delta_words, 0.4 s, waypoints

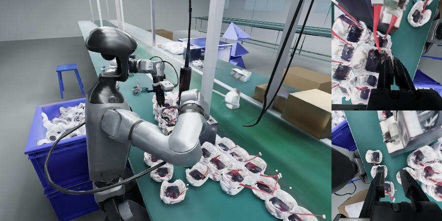R 59 418 541, -17 87 46, 98 17 4, 31. L -21 429 805, 12 93 -34, -82 -10 -57, 5. Camera 583, 0 50 87, 100 0 0

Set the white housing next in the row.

R right 2 up 3 away 4 cw 1 open 1 L left 44 down 1 near 69 tipnear 10 cw 19 tipright 13 close 5
